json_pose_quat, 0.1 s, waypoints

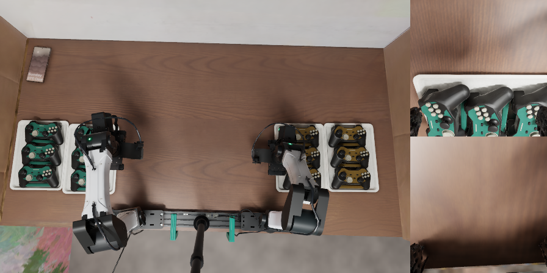R 251 -287 13, -1 -2 -100, 100 -2 -1, 91. L 252 313 145, 2 8 -100, -100 1 -1, 92. Camera 142 8 1147, 17 -1 -99, 2 -100 1
{"right": {"position": [0.251, -0.287, 0.013], "rotation": [0.004, 0.713, 0.701, -0.008], "gripper": 0.091}, "left": {"position": [0.252, 0.313, 0.145], "rotation": [0.032, -0.704, 0.709, 0.021], "gripper": 0.092}}

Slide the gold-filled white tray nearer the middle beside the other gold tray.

{"right": {"position": [0.252, -0.327, 0.013], "rotation": [0.024, 0.703, 0.710, -0.024], "gripper": 0.092}, "left": {"position": [0.251, 0.314, 0.145], "rotation": [0.029, -0.704, 0.710, 0.025]}}
